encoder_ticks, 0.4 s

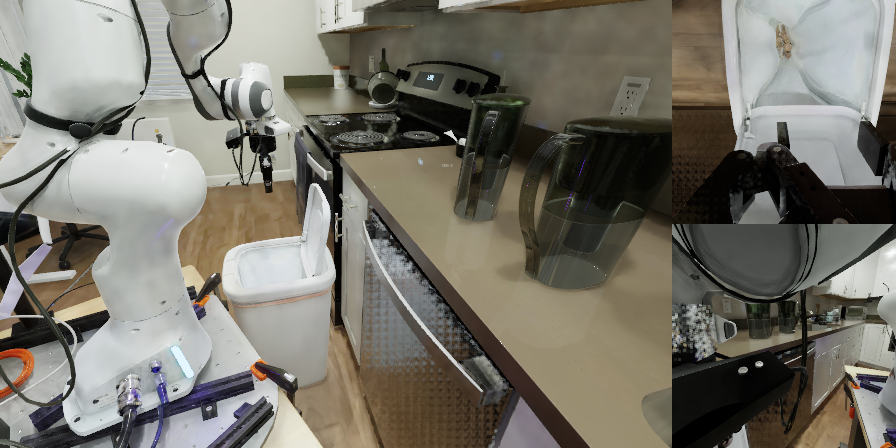R joints 43 15 -1 -125 -1 140 68, 412 381 -40, 0 0 -100, 41 91 0, 55. Camera -15 -499 349, 55 69 -48, 78 -62 0
2542,2223,2041,630,2042,3643,2823,55

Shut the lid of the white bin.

2521,2248,2027,666,2048,3632,2784,54
